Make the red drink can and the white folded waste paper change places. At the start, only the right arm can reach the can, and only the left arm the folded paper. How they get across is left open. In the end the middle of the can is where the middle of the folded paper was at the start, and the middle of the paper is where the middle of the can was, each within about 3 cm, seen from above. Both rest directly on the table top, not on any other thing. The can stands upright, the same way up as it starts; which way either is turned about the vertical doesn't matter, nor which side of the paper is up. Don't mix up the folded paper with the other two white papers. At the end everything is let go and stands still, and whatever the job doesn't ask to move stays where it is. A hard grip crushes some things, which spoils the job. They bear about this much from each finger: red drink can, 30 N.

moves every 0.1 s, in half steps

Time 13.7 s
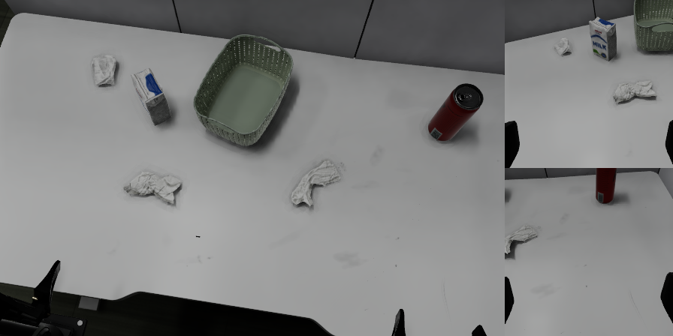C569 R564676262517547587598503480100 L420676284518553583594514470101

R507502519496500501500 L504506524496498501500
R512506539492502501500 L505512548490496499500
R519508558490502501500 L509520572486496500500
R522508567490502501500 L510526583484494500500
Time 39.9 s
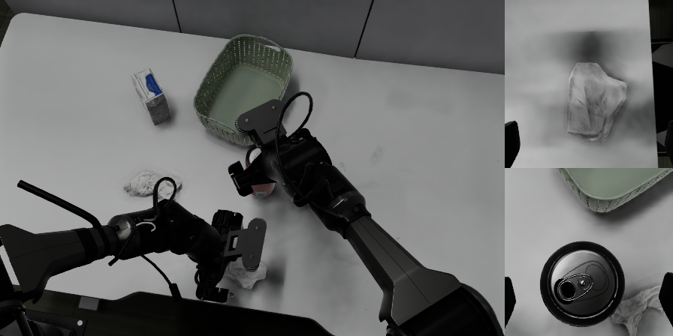C569 R506698333479589540588500547098 L488719288532595494482500402100

R535446491 L428452535500478498500
R525460492 L451466523500484500500
R540472486498496502500 L458462530502478498500
R559482477498494502500 L455456539501470496500
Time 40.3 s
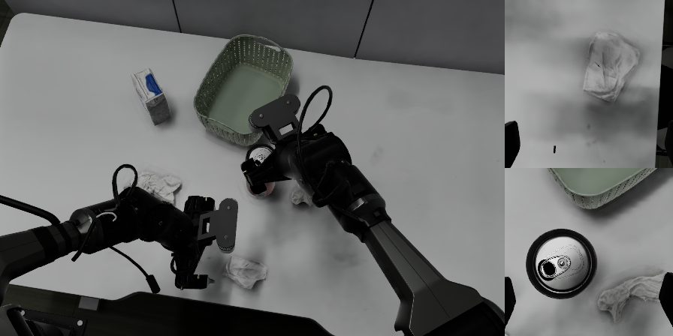C569 R512693332478589540588500548098 L480714293533594498495499400100

R553490478 L463462534501474496500
R545504461496488499500 L475464536502470498500
R538516446494478499500 L484462539502464498500
R526510456496482499500 L489468532504472497500
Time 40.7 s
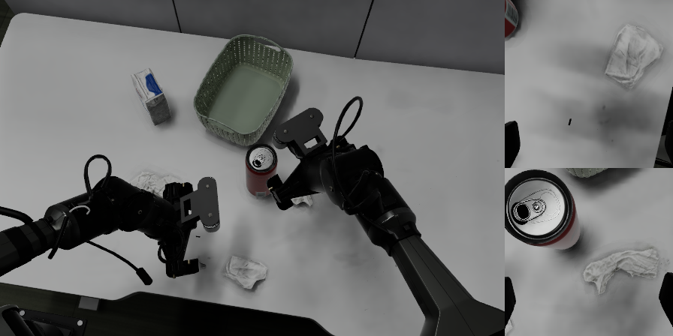C569 R520696325477591535584501554098 L475709297534594502513498401100

R513514454496478499500 L498462539505468495500
R504518447496476499500 L507458546507464493500
R501526437495470497500 L510452553507456493500
R498528434495468497500 L510450557507452493500
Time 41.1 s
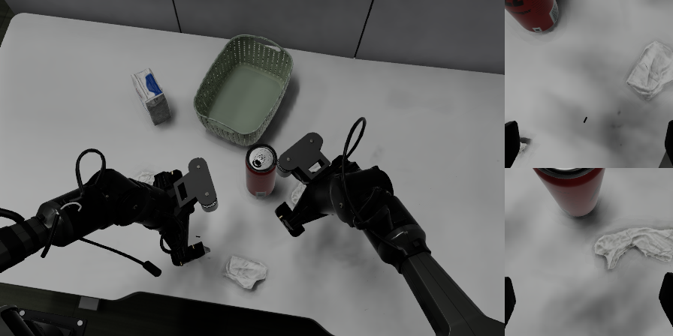C569 R522701316475593527575501566098 L475705303533594510533498406100

R494528434495468497500 L510450557509452493500
R490528433495466497500 L509450557509452493500
R486528433495466497500 L509448557509452493500
R486530431495466497500 L509448557509452493500
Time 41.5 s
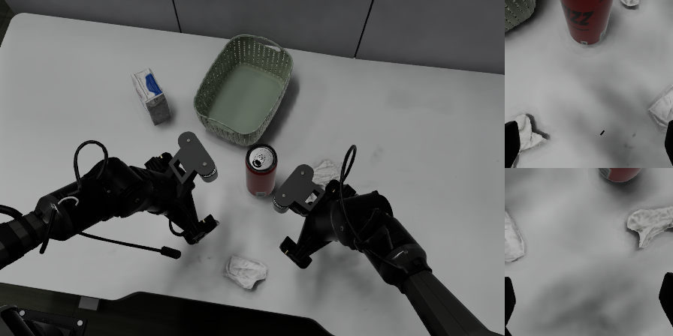C569 R521707305474595519562501579098 L477699311531593521558499418100

R486530431495466495500 L510450555509452493500
R484530432497466494500 L512452551509452495500
R472530435497466494500 L523458549507452495500
R463530439497466494500 L533464548507454495500
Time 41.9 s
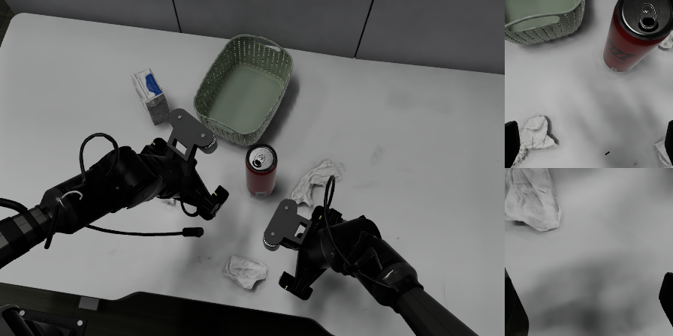C569 R518713293475596511546502589098 L479694319526591532578500437100

R448526451497470494500 L555470544509454495500
R437526459499474494500 L571476540510454497500
R456518476499486496500 L555480528508468497500
R462508489500494498500 L552486521508474497500
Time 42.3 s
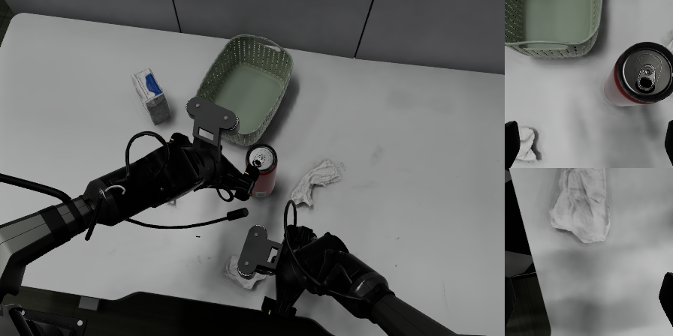C569 R509717286477597506533502594098 L489692324518590539590501457100

R466502501 L551488517508480497500
R462500504500498500500 L557488514508482497500
R466498503 L550488513506484497500
R470498502500496500500 L542488512506486497500
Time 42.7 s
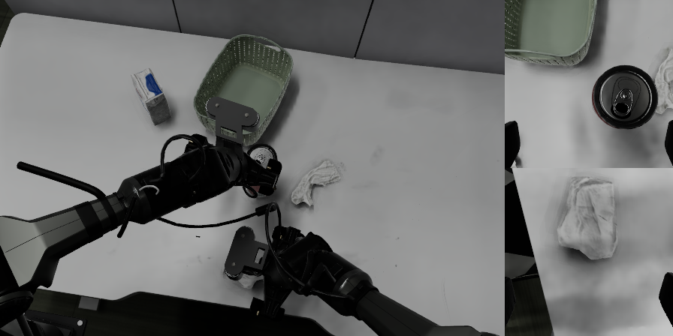C569 R505718286478597506532502595098 L497693326514590541594501466100

R480498503 L528486510506492497500
R482496503 L524486509506494497500
R484496502 L523486507506496499500
R482496503 L525486506506494499500
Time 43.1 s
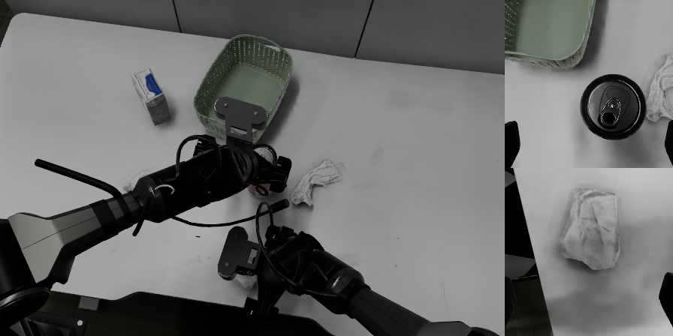C569 R502719286478597505531502595098 L500693327512590542595501470100

R482496503 L525486506506496497500
R482496505 L525486506508496497500
R484496504 L525486506508496497500
R488496502 L519484507506496497500
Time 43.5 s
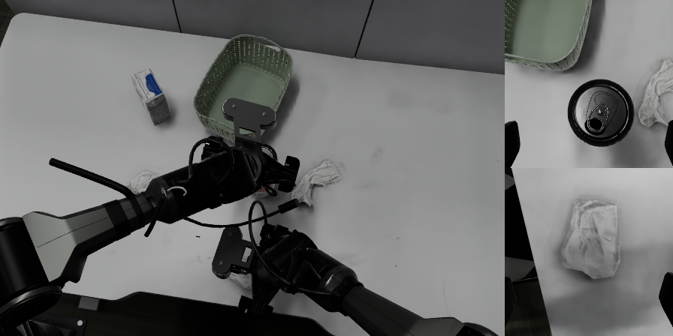C569 R500719287478597506531501595098 L503694327511590543596502472100

R492494499 L513484506506498497500
R496494499 L509484507
R496496501 L509484505
R496496501 L509484505
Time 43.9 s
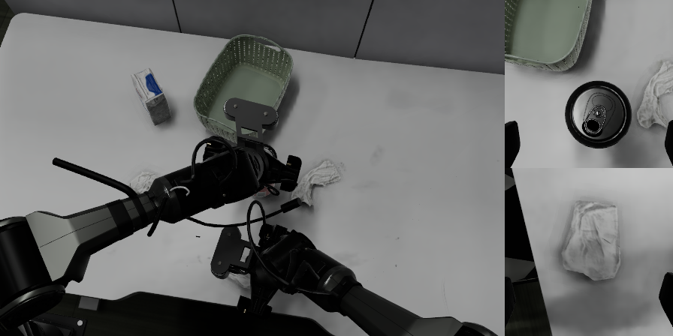C569 R500719287478597506531501595098 L503694327511590543596502473100

R496496501 L509484505
R498496498 L507486503
L504492501
L502496502
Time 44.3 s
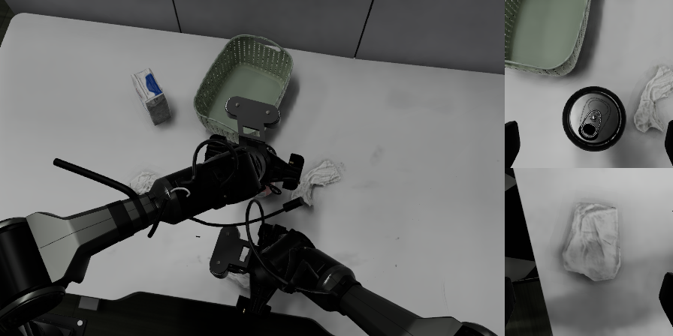C569 R500718287478597505531502595098 L504692328512589545596501473100

hold
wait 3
R492516503 L500516502
R485530506 L503536504
R479546511 L503552508
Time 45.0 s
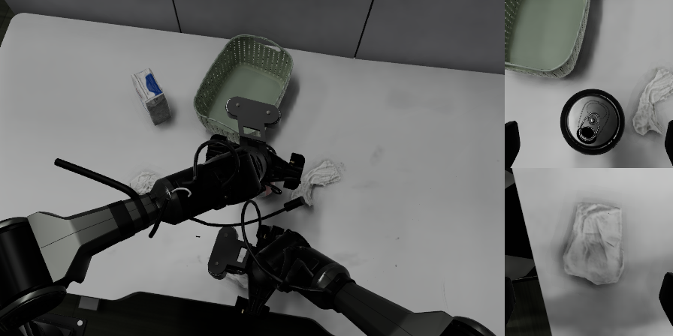C569 R499721287480598504530502595098 L505694328512588546596501473100

R476550514 L503562510
R481536511 L501550508
R485530508503502504494 L499544508498500500495
R491528505503502504494 L497540509498500500495
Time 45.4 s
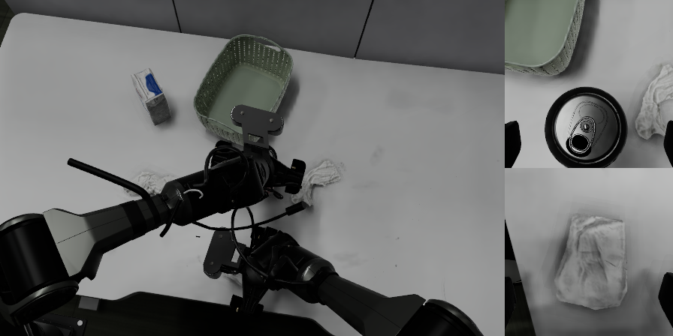C569 R497728288480598505531502595096 L506701329512588545596501472097

R493528505503502504489 L497538509500500500492
R496526503503500504489 L497536509500500500492
R500520498500500502489 L497526507500500500492
R501518496500500502491 L495524505498500500492
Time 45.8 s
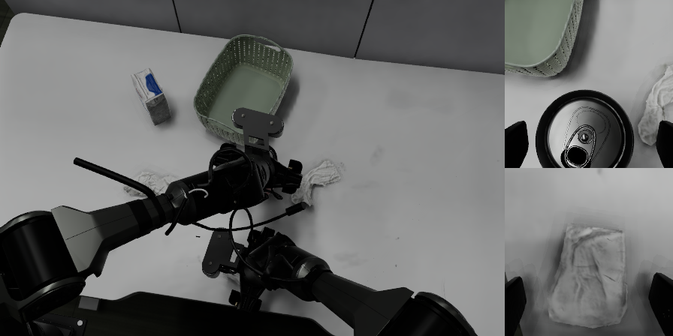C569 R495731289478597506531501595082 L506705330513588546596501472086

R503518495500500500494 L495524505498500502492
R504520497 L495528505498500502494
R503522495 L495530505
R503520495 L495526505
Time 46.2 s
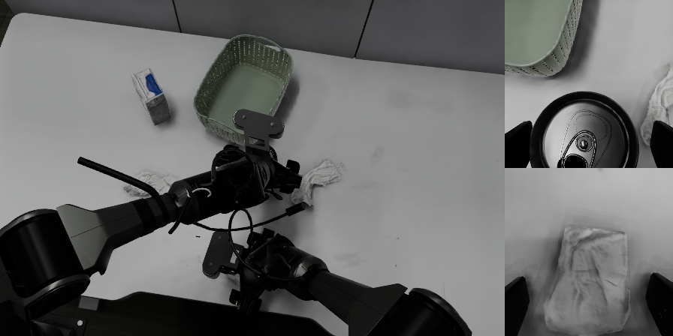C569 R495733289479598506531501595080 L506707330512588546596501472080

R503514495 L494520503
R501508496 L494514503
R503506495 L494512503
R503506495 L494512501
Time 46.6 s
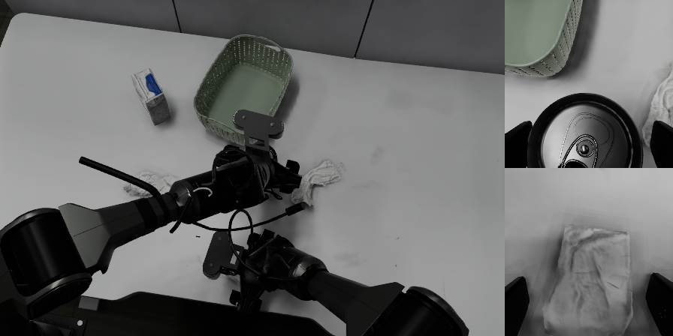C569 R495734289478597506531501595080 L506708331512588545596501472080

R502504498 L494510501
R504504497 L496506501
R503504495
R503504495
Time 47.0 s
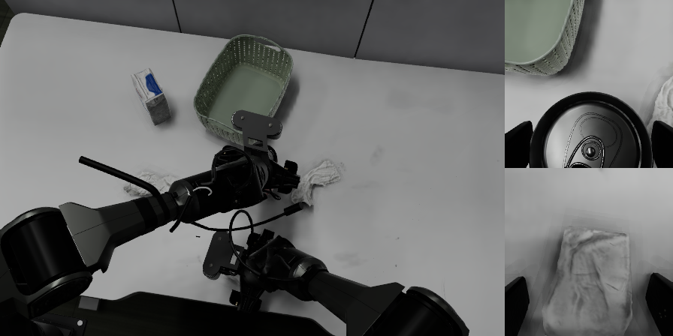C569 R495734289478597507531500595080 L505709331512588545596501472080

R504504497
R504504497
R504504497498500498495 L500500500500500500495
R503504495498500500495 L500500500500500500495
R503504495498500498490 L500502500500500500490
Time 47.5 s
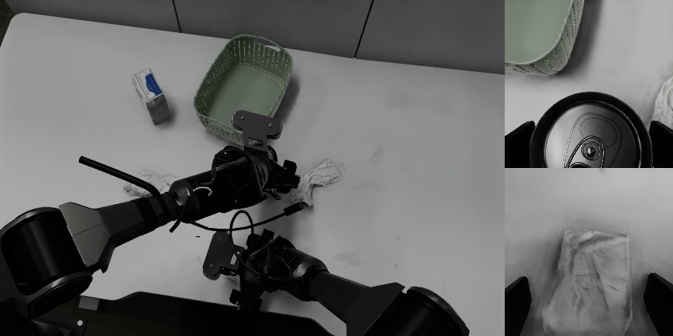C569 R495734289477597507530500595075 L505709331512588545596501472074

R504502497498502498490 L500500500500500500490
R506502497498502498490 L500500500500500500490
R506504497498500498490 L500500500500500500490
R504502497498500498490 L500500500500500500490
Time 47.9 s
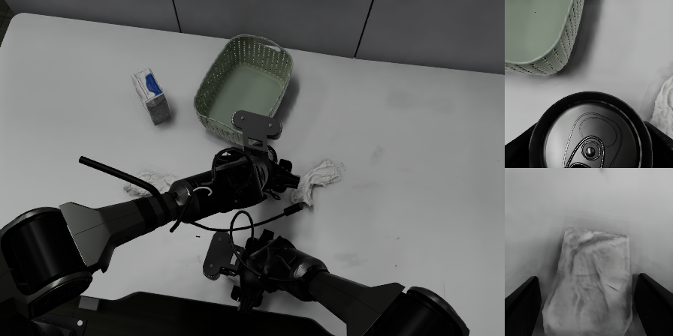C569 R495734289477597507530500595062 L505709331512589545596501472059

R503502495498500498490 L500500500500500500491
R502502498498500498490 L500500500500500500494
R502502498500500500490 L500500500500500500495
R502502498500500500490 L500500500500500500495
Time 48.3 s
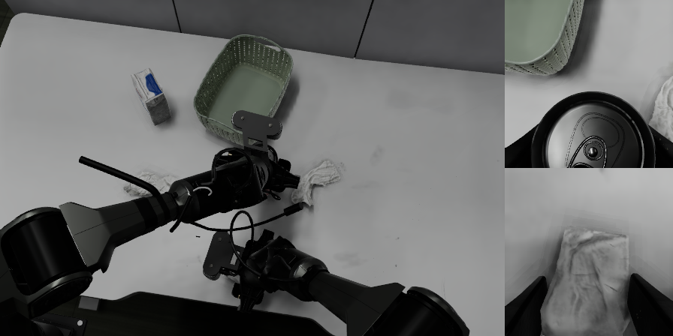C569 R495734289477597507530500595053 L505709331512589545596501472056

R502502498500500500490 L500500500500500500505
R502502498500500498495
R502502498500500498495
R502482500500500500495 L500482500
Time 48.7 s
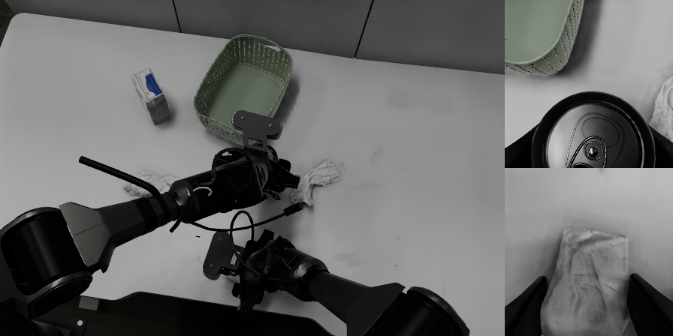C569 R495734289477597507531501595053 L505709331512589545596501472056

R502464500500500500505 L500464500
R502440500 L499438496
R499414506 L501412494
R492414513507500505500 L501414494
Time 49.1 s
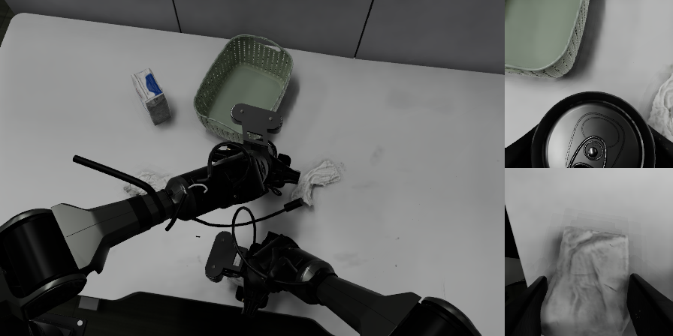C569 R498728286480598502531504595053 L505702331510589545596503473056

R489422518509500505500 L501426494
R489446518509500505500 L503454493
R487462518509498507500 L503472493
R487472518509498507500 L503480493
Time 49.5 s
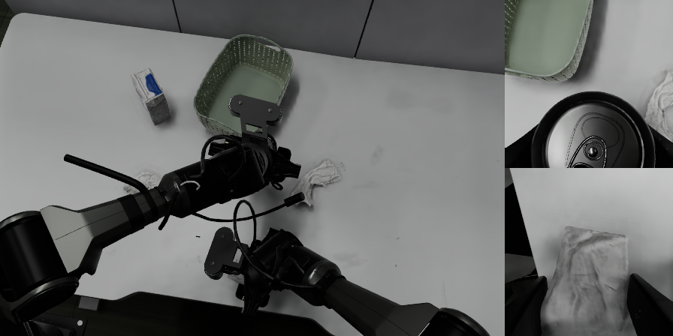C569 R498723286481598502532504595053 L504697331510589545596503473056

R485474518509498507500 L505480493
R485474518509498507500 L505480493
R485474518509498507500 L505480493
R488478516507498507500 L505484495
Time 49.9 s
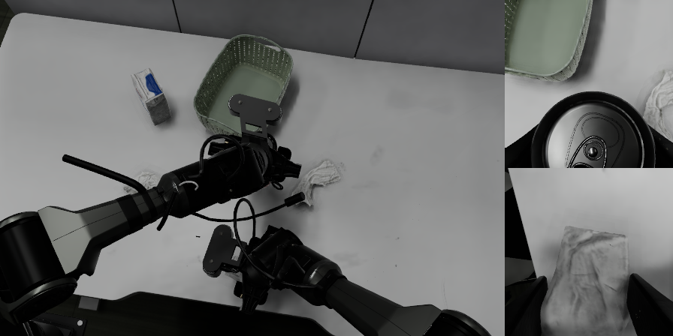C569 R497721287479598504532503595053 L505696330511589545596502473056

R494486511505498503500 L504490497
R497494507 L502496498
R496498503
hold
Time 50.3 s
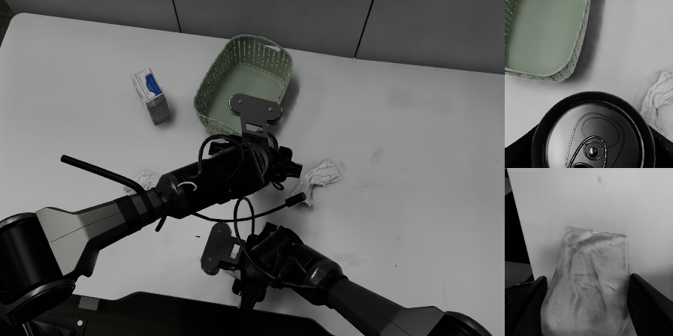C569 R496720288478597505531502595053 L505695330511589545596501473056

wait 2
R525500504500508500500 L479500505
R548498511500516500500 L457500510500498500500
R571500518500524502500 L438502515500496500500
R584502522500530502500 L428506521
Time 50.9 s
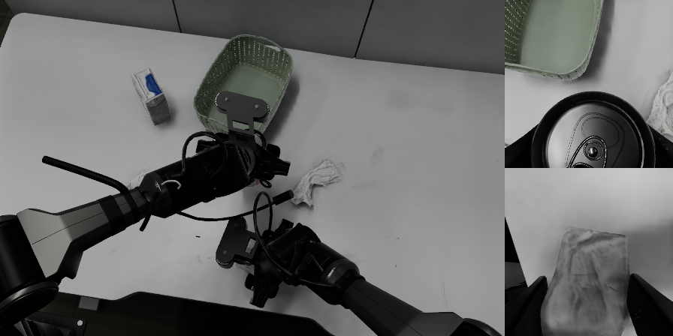C569 R504719291479597507539501592053 L499694331511588545596501474056

R582504522500530502500 L428508521500496500500
R580502524500532502500 L426508521
R581502526501532504500 L425508523500496500500
R579502527501532504500 L425508523
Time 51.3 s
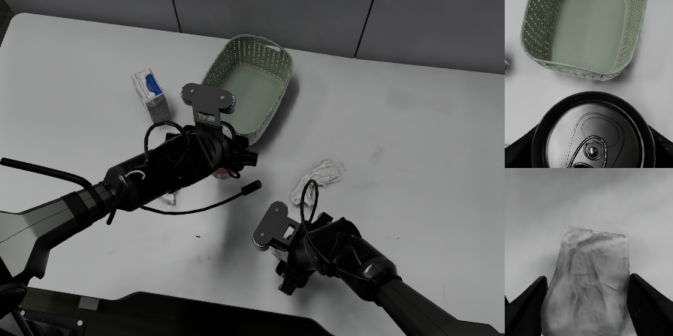C569 R518719295480597512554501584053 L486693335510588546597501476056

R577502531501532504500 L425506525500496500500
R576502533500532502500 L423508526500496498500
R574502534500532502500 L425508525
R574502536501532504500 L425508527500496500500
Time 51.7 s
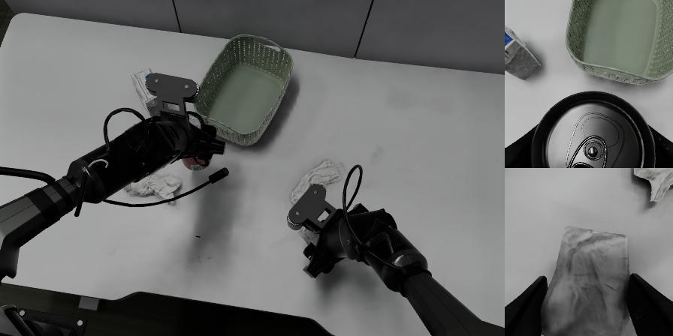C569 R531718302482597516568501574053 L474693339509588546598501479056

R574502537501534504500 L424508532
R568500538501532504500 L428508531498496500500
R565500545503532504500 L428508533
R566500551500532502500 L426508535500496498500
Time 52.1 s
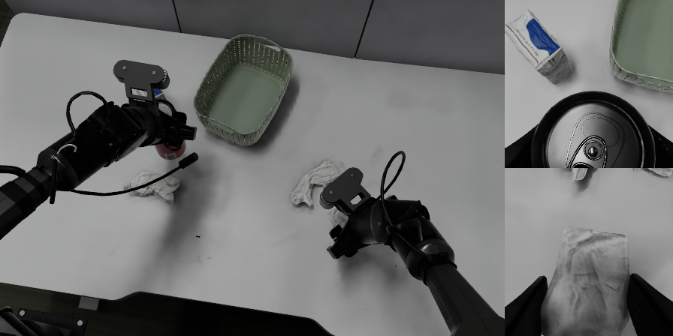C569 R543717309484596521579500561053 L461693345508589546598501481056

R564504549500532502500 L430508535
R564504549498532502500 L431508539500496500500
R564506551499534504500 L431508543
R562506549499534504500 L436506544500496500500
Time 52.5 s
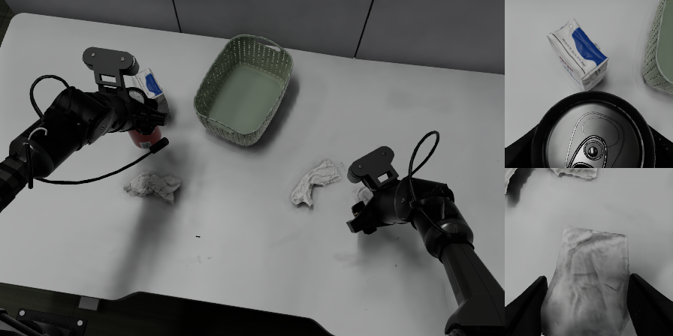C569 R554717318487596525588500547053 L449693351506589546599501484056

R562506551498534502500 L439504554
R561506554498534502500 L442506561500496498500
R559506554496534503500 L446508561500496498500
R561506556498534502500 L451510566
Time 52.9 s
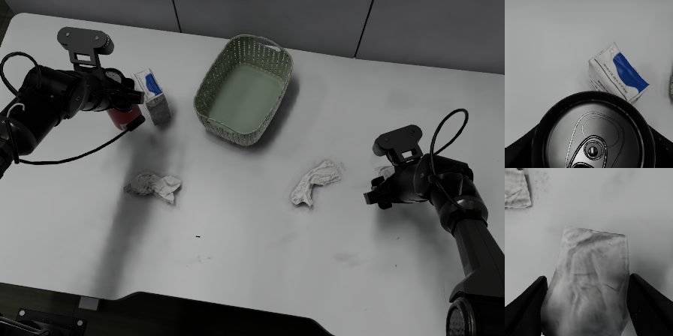C569 R564716328491596528595500530053 L440692360506588547599501486056

R561508558498534502500 L453512568500496500500
R559508556498532502500 L457512567498496500500
R559508556498532502500 L457512567498494500500
R561508558498534502500 L458512571496494501500
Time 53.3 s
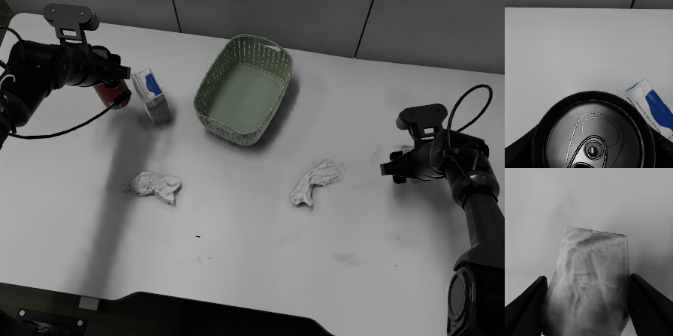C569 R574716338496595530599501513053 L433692371505588547599501488056

R561508556498534502500 L460512569496494501500
R561508556498534502500 L462514570
R561508558498534502500 L462518570498496498500
R559508556498532502500 L462518570498496498500
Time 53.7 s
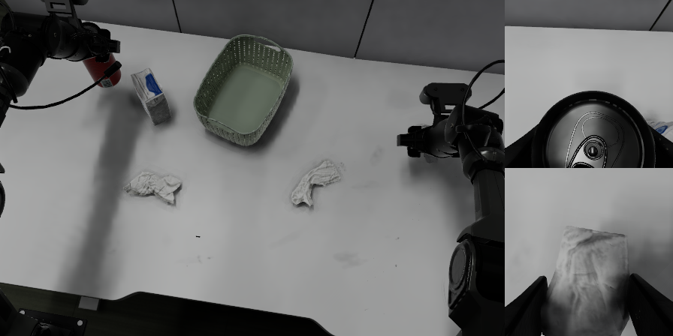C569 R584716349501595531600501495053 L428692384504588547600501490056

R561512556498534500500 L465526564498494498500
R561516556496534501500 L466534560496494501500
R561518554498534500500 L469538553
R546538536498526502500 L476548540
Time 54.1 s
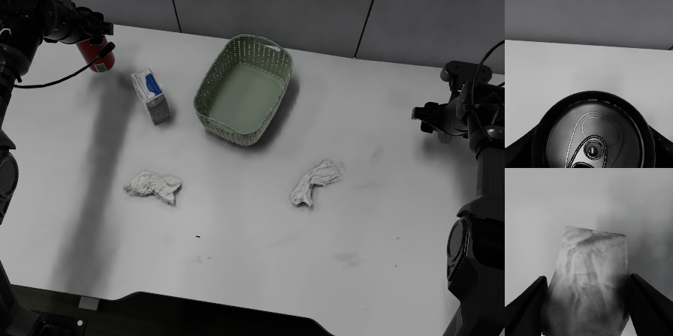C569 R593718359506595530598500478053 L423696394503588547600501493056

R531552520498518502500 L482552527
R520558511496512503500 L487550518
R516550512498508500500 L488544516
R514538512502508500500 L488534516
